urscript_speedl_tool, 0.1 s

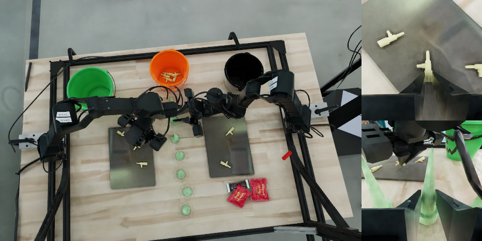R -32 981 269, -95 26 -19, -20 0 98, 17. L -170 999 182, -28 88 -39, -82 -1 57, 9. Camera 1035, -1 97 25, 100 1 0

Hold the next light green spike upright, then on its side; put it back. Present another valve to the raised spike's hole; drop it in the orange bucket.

speedl(in_tool([0.033, -0.007, -0.038, 0.00, 0.00, 0.00]), a=5) # right
rq_move(255) # right
speedl(in_tool([0.033, 0.000, -0.049, 0.20, -0.21, -0.53]), a=5) # left
rq_move(255) # left
